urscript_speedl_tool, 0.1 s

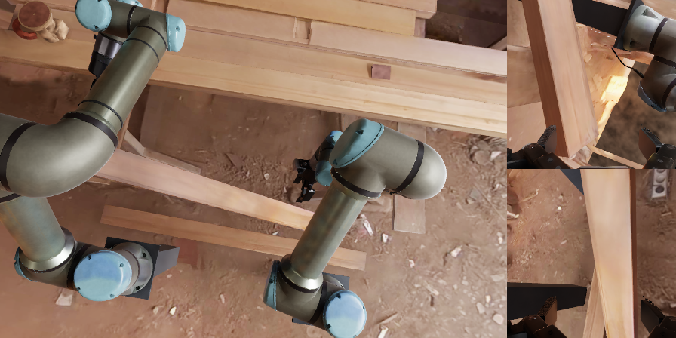R 276 1331 167, -29 84 -46, 0 48 88, 88. L -380 925 326, -40 49 -78, 22 -77 -60, 88. Camera 1863, 8 98 19, 100 -8 0

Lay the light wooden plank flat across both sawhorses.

speedl(in_tool([-0.011, 0.042, 0.050, 0.19, 0.02, -0.18]), a=5) # right
rq_move(0) # right
speedl(in_tool([0.002, -0.019, 0.016, -0.14, 0.05, -0.11]), a=5) # left
rq_move(0) # left
